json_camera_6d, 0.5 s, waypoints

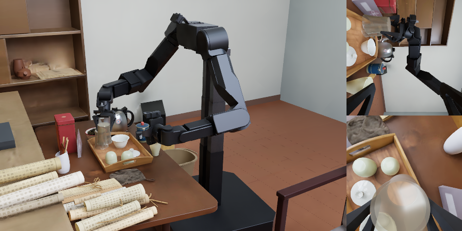R -347 68 1808, 0 99 -16, -100 0 -1, 63. L -121 37 1612, -58 -28 76, -1 -94 -35, 97. Base. Camera 838, 0 -94 -34
{"right": {"position": [-0.347, 0.068, 1.808], "rotation": [0.010, -0.158, -0.987, -1.000, -0.004, -0.010], "gripper": 0.063}, "left": {"position": [-0.121, 0.037, 1.612], "rotation": [-0.811, 0.208, -0.547, -0.005, -0.937, -0.349], "gripper": 0.097}, "base": [0.000, 0.000, 0.000]}

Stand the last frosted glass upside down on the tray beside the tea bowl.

{"right": {"position": [-0.350, 0.082, 1.814], "rotation": [0.006, -0.157, -0.988, -1.000, -0.012, -0.004], "gripper": 0.049}, "left": {"position": [-0.121, 0.038, 1.611], "rotation": [-0.810, 0.207, -0.549, -0.005, -0.938, -0.346], "gripper": 0.097}, "base": [0.000, 0.000, 0.001]}
